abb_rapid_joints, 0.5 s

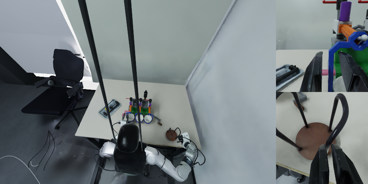R joints 41 -66 -42 12 52 11 57, 176 -390 103, 73 25 -64, 33 -94 0, 6. L joints -12 26 -34 -14 -7 -12 42, 318 85 151, 96 -1 28, -1 -100 -1, 23. Camera -124 -46 1026, 63 4 -77, 9 -100 2
T_ROB_R: MoveAbsJ [41.2,-66.3,-41.5,11.7,51.9,11.1,56.6], vmax, fine, tool0;
T_ROB_R: g_MoveTo 6.3;
T_ROB_L: MoveAbsJ [-12.1,25.5,-34.3,-14.4,-7.3,-12.0,42.1], vmax, fine, tool0;
T_ROB_L: g_MoveTo 23.1;

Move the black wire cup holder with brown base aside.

T_ROB_R: MoveAbsJ [23.5,-70.7,-31.4,41.1,48.2,8.4,62.5], vmax, fine, tool0;
T_ROB_R: g_MoveTo 0.0;
T_ROB_L: g_MoveTo 24.4;
